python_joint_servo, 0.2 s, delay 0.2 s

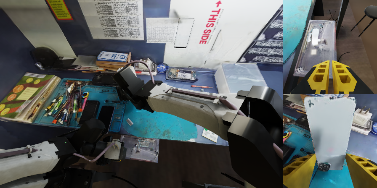R joints 53 123 90 -15 19 20, 378 105 97, 64 32 -70, 43 -90 -2, 67. L joints -36 73 7 5 35 44, 109 113 -2, -1 -70 -71, -100 0 1, 4. Camera 56 -2 560, 53 9 -84, 10 -99 -5
right.servo_j([0.926, 2.140, 1.569, -0.257, 0.331, 0.357])
right.gripper.move(0.067)
left.servo_j([-0.634, 1.267, 0.131, 0.083, 0.615, 0.760])
left.gripper.move(0.004)

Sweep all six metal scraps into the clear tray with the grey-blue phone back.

right.servo_j([0.925, 2.207, 1.598, -0.241, 0.274, 0.293])
right.gripper.move(0.047)
left.gripper.move(0.000)
